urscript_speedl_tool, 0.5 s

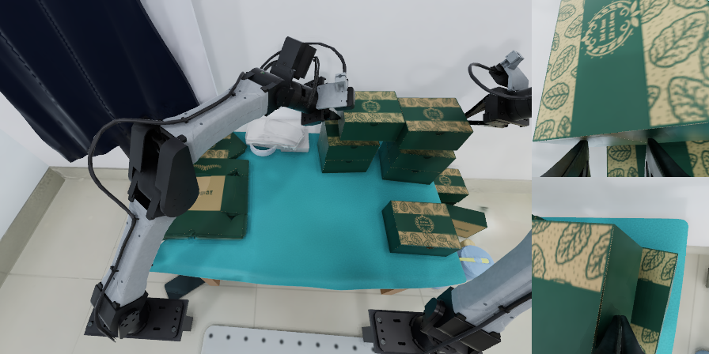R 456 411 426, -34 80 49, 94 33 11, 0. L 166 426 482, 81 53 26, -6 51 -86, 36. Camera 623, -2 83 55, 100 3 0

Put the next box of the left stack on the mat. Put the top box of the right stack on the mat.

speedl(in_tool([-0.079, -0.066, -0.024, 0.00, 0.01, 0.00]), a=5) # right
rq_move(255) # right
speedl(in_tool([0.009, 0.076, -0.072, 0.01, -0.06, -0.01]), a=5) # left
rq_move(162) # left
